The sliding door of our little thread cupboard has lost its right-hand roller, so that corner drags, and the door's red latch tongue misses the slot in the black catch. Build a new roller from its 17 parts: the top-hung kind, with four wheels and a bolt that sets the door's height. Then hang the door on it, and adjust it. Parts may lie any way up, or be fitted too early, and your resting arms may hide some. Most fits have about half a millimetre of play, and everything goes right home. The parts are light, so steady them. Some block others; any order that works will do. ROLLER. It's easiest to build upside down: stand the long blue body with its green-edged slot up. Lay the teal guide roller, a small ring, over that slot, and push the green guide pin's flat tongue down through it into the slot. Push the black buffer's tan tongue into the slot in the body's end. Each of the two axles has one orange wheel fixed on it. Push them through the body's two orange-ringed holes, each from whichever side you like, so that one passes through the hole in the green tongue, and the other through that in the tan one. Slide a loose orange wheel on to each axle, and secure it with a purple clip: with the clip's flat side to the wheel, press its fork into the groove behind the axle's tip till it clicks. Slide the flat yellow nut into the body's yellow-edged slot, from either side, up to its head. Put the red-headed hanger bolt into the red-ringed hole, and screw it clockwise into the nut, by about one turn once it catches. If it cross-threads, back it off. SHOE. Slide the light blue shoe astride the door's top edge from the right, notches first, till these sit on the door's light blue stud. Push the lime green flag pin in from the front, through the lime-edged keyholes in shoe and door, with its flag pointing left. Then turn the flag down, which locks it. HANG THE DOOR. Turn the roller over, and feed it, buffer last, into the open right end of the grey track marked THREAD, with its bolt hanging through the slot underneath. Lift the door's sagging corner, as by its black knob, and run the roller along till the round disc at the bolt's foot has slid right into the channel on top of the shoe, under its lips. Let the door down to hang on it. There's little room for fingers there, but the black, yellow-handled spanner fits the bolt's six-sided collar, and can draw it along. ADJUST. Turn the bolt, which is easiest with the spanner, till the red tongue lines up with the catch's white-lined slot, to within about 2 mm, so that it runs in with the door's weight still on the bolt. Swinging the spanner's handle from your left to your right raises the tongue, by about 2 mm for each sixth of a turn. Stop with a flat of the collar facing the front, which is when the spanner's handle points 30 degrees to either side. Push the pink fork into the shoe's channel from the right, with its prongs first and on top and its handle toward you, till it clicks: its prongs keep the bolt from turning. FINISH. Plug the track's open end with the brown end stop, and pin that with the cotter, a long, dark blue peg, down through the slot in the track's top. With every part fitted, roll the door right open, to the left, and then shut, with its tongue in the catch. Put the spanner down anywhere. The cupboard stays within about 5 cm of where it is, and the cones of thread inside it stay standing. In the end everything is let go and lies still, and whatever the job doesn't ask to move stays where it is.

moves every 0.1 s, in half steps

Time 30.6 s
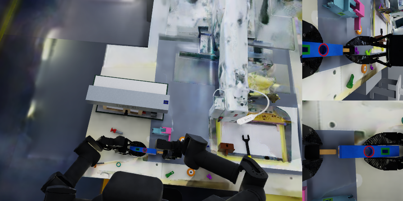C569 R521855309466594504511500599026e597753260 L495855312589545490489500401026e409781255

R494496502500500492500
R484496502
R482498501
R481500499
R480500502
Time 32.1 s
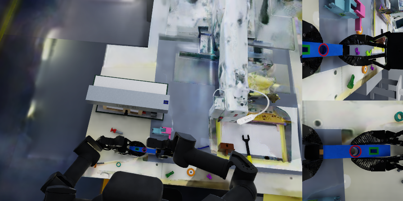C569 R513855310470595504512500599026e590757265 L494855312589545490489500401026e409781255

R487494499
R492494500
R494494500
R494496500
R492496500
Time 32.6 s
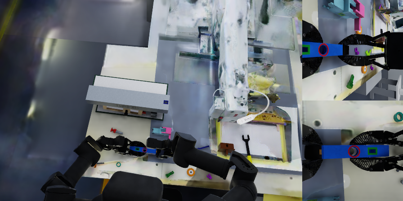C569 R512855310470595504512499599026e590757265 L495855312589545490489500401026e409781255

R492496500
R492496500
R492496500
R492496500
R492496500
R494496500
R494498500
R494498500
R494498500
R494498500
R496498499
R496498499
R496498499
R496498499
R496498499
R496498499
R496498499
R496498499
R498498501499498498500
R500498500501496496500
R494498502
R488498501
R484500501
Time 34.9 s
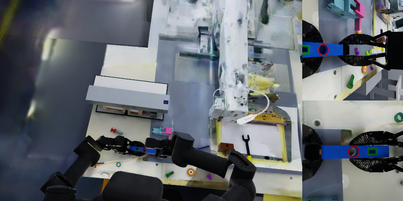C569 R512855311472596504510499599026e589757267 L494855312589545490489500401026e409781255

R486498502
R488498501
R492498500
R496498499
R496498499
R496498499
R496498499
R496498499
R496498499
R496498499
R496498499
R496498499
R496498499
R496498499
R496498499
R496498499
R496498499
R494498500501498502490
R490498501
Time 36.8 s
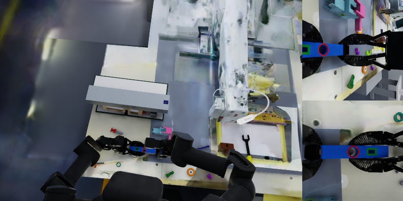C569 R511855311472596504510499599026e589757267 L494855312589545490489500401026e408781255

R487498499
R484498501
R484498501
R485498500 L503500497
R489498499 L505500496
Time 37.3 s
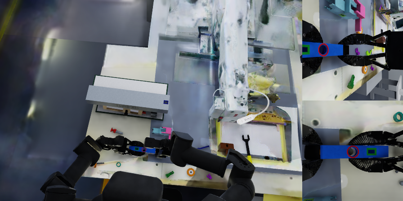C569 R511855311472596503510499599026e588757267 L494855312589545490489500401026e408781255

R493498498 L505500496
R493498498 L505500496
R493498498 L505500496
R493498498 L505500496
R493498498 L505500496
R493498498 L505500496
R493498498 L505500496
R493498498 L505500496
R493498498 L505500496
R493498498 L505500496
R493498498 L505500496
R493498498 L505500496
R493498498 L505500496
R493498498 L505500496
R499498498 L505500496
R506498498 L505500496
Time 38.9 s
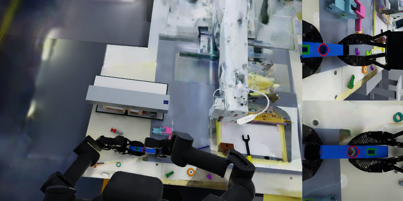C569 R511855311471596504510499600026e589757267 L494855312589545490489500401026e408781255

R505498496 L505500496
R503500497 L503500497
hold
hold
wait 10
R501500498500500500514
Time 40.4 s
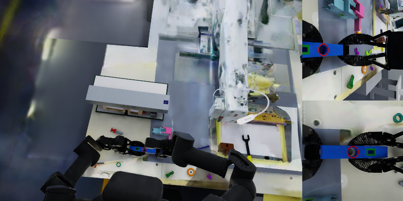C569 R511854311470595504509499600027e589757267 L494855312589545490489500401026e408781255

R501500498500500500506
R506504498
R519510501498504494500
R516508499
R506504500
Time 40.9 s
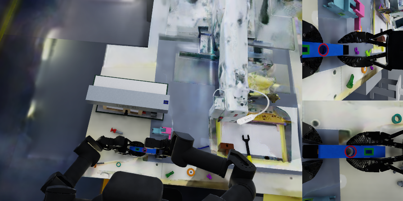C569 R511854311471595504509499600032e589757267 L495855312589545490489500401026e409781254

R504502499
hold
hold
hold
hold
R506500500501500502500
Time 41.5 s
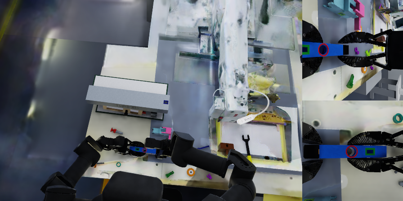C569 R511854310471596504509499600032e589757266 L495855312589545490489500401026e409781254

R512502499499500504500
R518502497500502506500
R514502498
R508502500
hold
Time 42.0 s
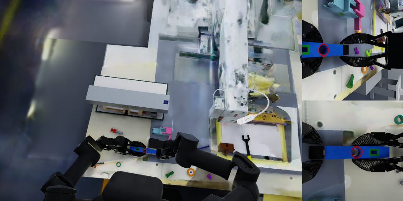C569 R513855310468595504510500599032e592756264 L495855312589545490489500401026e409781254

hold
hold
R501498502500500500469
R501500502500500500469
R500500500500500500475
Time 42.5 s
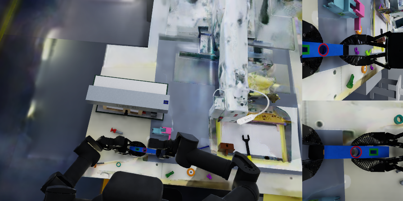C569 R513855310468595504510500599026e591756265 L495855312589545490489500401026e409781254

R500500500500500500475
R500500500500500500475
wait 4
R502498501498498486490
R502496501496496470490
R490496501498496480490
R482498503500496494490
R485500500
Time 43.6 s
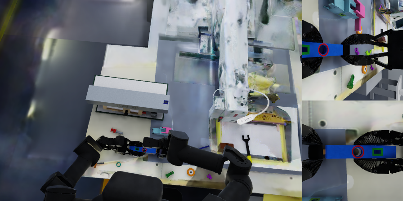C569 R514854310481598501509500600026e586756271 L494855312589545490489500401026e409781254

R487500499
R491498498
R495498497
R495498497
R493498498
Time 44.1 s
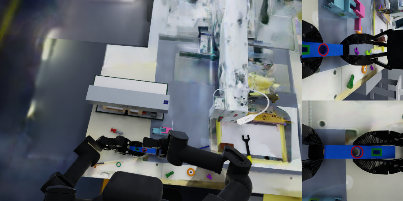C569 R514855310481598501508500600026e586756271 L494855312589545490489500401026e409781254

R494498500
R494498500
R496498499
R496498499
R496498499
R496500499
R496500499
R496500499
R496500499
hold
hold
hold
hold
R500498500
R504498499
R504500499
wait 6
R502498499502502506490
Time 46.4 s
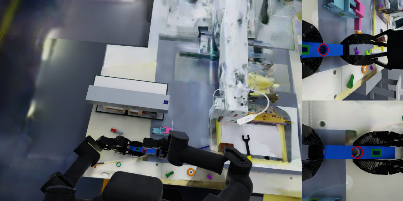C569 R514854310480598502508500600026e586756270 L495855312589545490489500401026e409781254

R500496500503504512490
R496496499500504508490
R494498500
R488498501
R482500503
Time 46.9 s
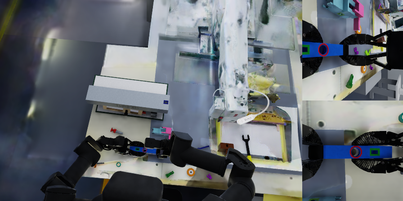C569 R513854310476597503510500600026e588756268 L495855312589545490489500401026e409781254

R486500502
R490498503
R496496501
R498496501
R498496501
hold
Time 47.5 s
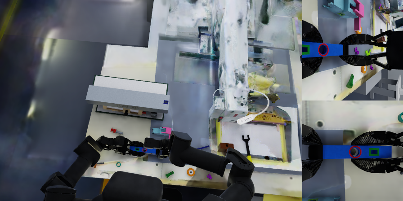C569 R513854310476597502510500600026e588757268 L495855312589545490489500401026e409781254

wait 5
R498498501502500499514 L500502500500500500514
R498498501502500499507 L500502500500500500513
R498500501500500500506 L500500500500500500511
R515510502 L501498502500500500505
R515508500
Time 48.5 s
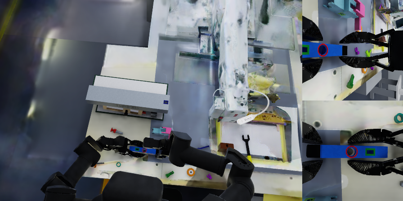C569 R511853310475597503509499600032e588757268 L495855312589545490489499401037e409781254

R508504500
R506504500
R504502501
R510472499502500506500 L476486503
R518442499501500512500 L450474506
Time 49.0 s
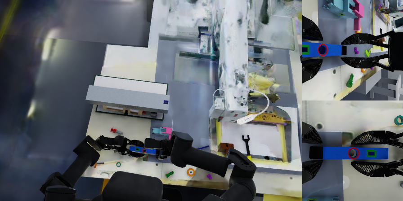C569 R513851309473596503509500600032e590756266 L492853312589545490489500401038e406779254

R516456504504500534500 L424460509498500513500
R506486507507500554500 L415448508496502524500
R522514496504504559500 L413430508496506538500
R524520495503504562500 L408430506494508552500
R521518500505504561500 L409442507496504557500
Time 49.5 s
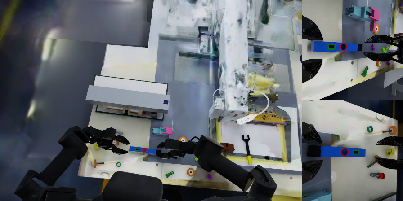C569 R513846310430571507508498600032e602753251 L469841314569571484488489401038e387770252

R523520500505504561500 L408462512500500558500
R518520499503504547500 L407482508500494558500
R514518498501504533500e451558489 L407488508502490558500
R506510500501502516500e469534492 L404498507504484557500
R503506503 L404506507508482556500
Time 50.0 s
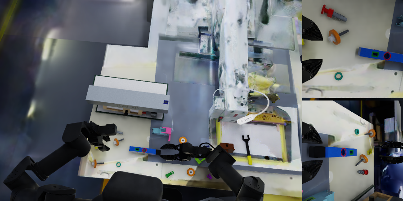C569 R516849310412547509510500599032e595763247 L443838317524596490506488401038e380762260

R499498504 L402534505509476554500
R499496504 L402558505511472553500
R499496502 L425558499507478540500
L454542499505486524500
L478520502503492512500
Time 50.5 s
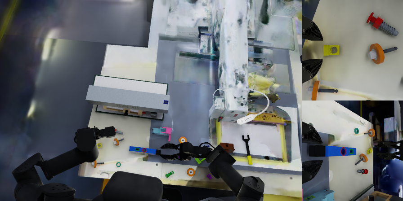C569 R516849310412547509510499599032e595763247 L424849318491600498526501403038e384763264

L494506500
hold
hold
hold
R484508501500502500510 L500516500499500502500
R469516501498504501510 L500530500497500505500
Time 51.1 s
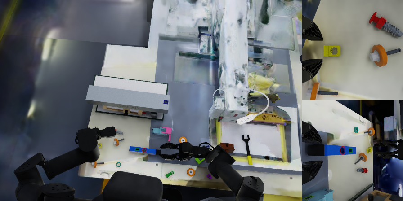C569 R514850311412546511512499599037e594764248 L424851318489599498527501404038e385764264

R474512495498502501508 L502524499
R480514495 L500516500
R481516499 L499516502
R477516500 L499518498
R487510499 L499510498e511514487
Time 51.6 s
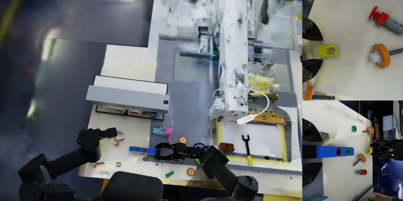C569 R508852310412546511512500599042e590766248 L424855318488599498526501403038e387766264

R494510502 L499508498e510514485
R492510502 L499512496
R488510501 L499512496
R487510499 L500510500
R490512501 L500510500
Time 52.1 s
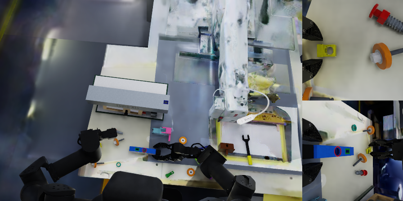C569 R505854311412546511512500599042e589767249 L423857318488599498526501404038e389768262

R492510500 L499510498
R498506501 L499506498
R500504500
R502504499
hold
R502504499
R502504499
hold
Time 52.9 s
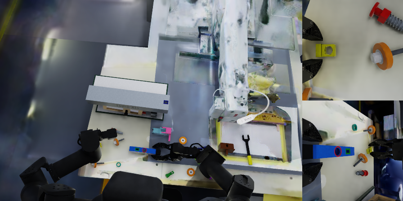C569 R504855311412546511512500599042e588768250 L423858318488599498526501404038e389768262

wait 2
R500500500500500500494 L500500500500500500494
R500500500500500500494 L500500500500500500494
R500500500500500500488 L500500500500500500488
R500500500500500500488 L500500500500500500488
R500500500500500500488 L500500500500500500488
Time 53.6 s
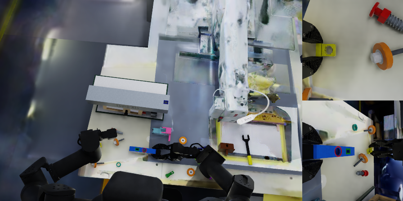C569 R504855311412546511512500599029e588768250 L423858318488599498526501404026e389768262

R500500500500500500488 L500500500500500500488
R500500500500500500488 L500500500500500500488
R500500500500500500488 L500500500500500500494
R500500500500500500494 L500500500500500500494
R500500500500500500494 L500500500500500500494
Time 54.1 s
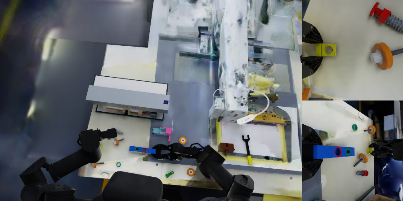C569 R504855311412546511512500599026e588768250 L423858318488599498526501404025e389768262

R500500500500500500494 L506468500499500498504
R500500500500500500504 L512436499
L560438499504508486500
L606460493505514474500
L630474481501516466500
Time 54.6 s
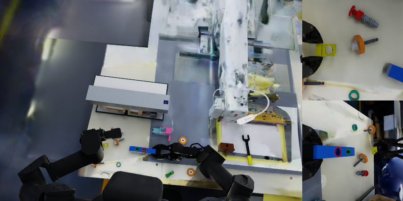C569 R504855311412546511512500599026e588768250 L438848316501600498521498402025e388768262

L630478483503514466500
L632478483503514466500e538536473
L632478481503514466500e542536471
L629476480501508466500
L626472481501504466500
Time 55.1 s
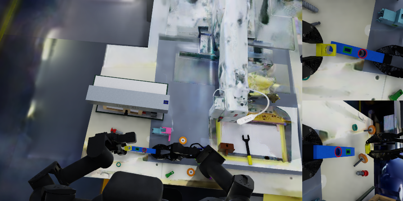C569 R504855311412546511512500599026e588768250 L471842311530595499510496401025e398776256

L627464480501498466500
L623458479498492465500
L624452477496486466500
L621452478494480466500
L623448477493472467500
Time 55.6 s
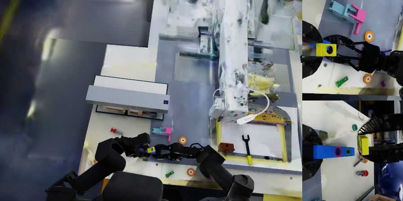C569 R504855311412546511512500599026e588768250 L502832307557582503519490402025e415783248

L619448480489466468500
L601450488481448476500
L579456498471432485500
L536484496475432493500e562498470
L504498499487462498500
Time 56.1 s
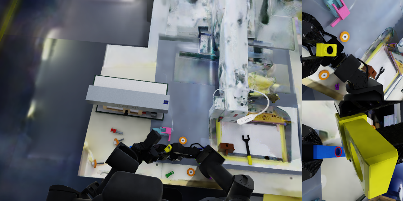C569 R504855311412546511512500599026e588768250 L523822305564575517554471421025e438786238

L484508501494480502500
L490502503498494501500
hold
hold
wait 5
L477514494503486510500
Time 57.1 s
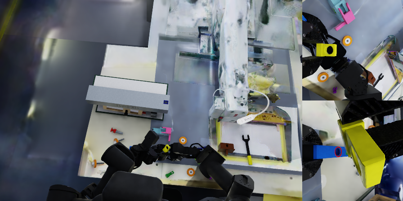C569 R504855311412546511512500599026e588768250 L520824305561576523563471428025e437786236

L477514492503486510500
L492506488
L499500498
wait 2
L460520507494500493500
L420542512488502487500
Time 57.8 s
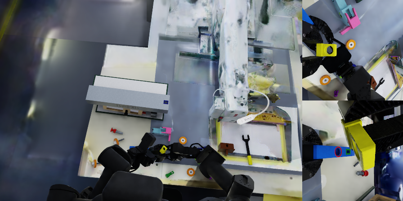C569 R504855311412546511512500599026e588768250 L514827304562576522564468431025e432786233

L388560522485498490500
L391558519484498488500
L417544515487498491500e421488508
L437536512491498496500e439488513
L473514508
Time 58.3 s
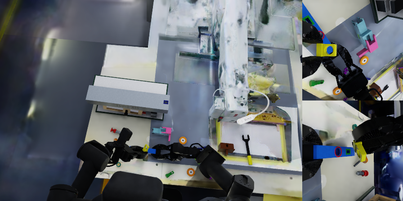C569 R504855311412546511512500599026e588768250 L494838308567573515562456435025e413784234

L489504505
L502498499
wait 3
Le473494516
Le448486529
L495504504e438480539
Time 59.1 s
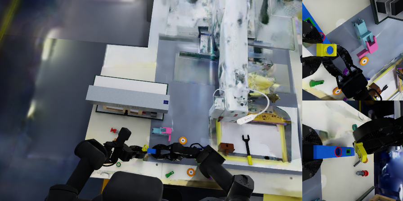C569 R504855311412546511512500599026e588768250 L494838307568572514561454435025e407782237

L497504503e439476540
L491506505e434470546
L482510509e431464551
L484508509e431458555
L485506506e432454559
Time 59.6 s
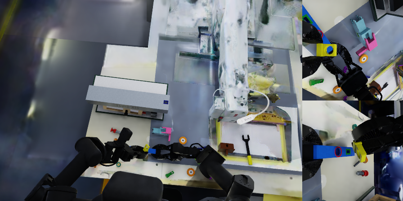C569 R504855311412546511512500599026e588768250 L496837307569571514560455433025e396776246

L485506504e436450560
L484508502e439446561
L484508502497496503500e443442564
L482508503497496503500e448440567
L483508505497494503500e455436567
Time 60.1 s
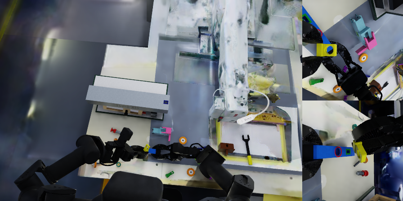C569 R504855311412546511512500599026e588768250 L496837307569571513559455433025e386767259

L482508503497494503500e461434567
L480510504499494502500e465432568
L479510506499494502500e472430570
L479510506497494503500e478424577
L479508508499494502500e484428573
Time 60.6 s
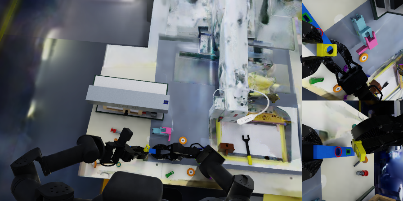C569 R504855311412546511512500599026e588768250 L496837307569571513559455433025e382759269

L479508508
L476510509499494504500
L477510509497494503500e489460534
L481506507499494502500e491462534
L476508511499492502500
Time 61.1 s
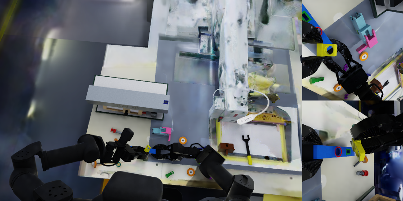C569 R504855311412546511512500599026e588768250 L497837307569571512558455432025e382754274

L474510510499492502500
L476508511499492502500
L482506509499494502500
L490504503
L492504500
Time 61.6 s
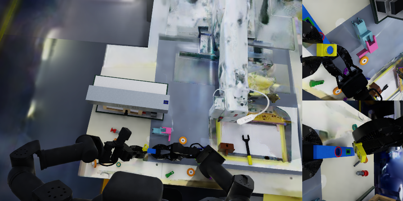C569 R504855311412546511512500599026e588768250 L494838308568572514561455435025e380752276

L496502499
hold
hold
hold
hold
L499508484487478514500
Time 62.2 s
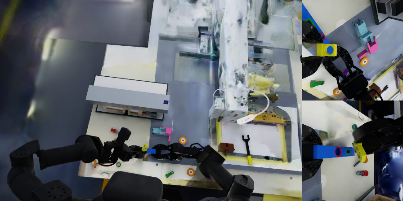C569 R504855311412546511512500599026e588768250 L493839308565574516565456438025e381752276

L496516466474454526500
L508518450470456532500
L508526454467462537500
L510526464470470540500
L506530469471476544500
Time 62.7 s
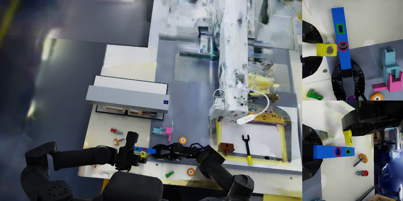C569 R504855311412546511512500599026e588768250 L491846298529595510594474477025e392761278

L506532471471482546500
L505536476474486547500
L508528500483492534500
L508520521487494520500
L501510525495496510500e531488529
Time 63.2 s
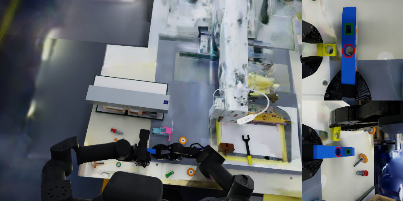C569 R504855311412546511512500599026e588768250 L492853296499600494599500489025e411767284

L504502513e512488519
hold
hold
hold
hold
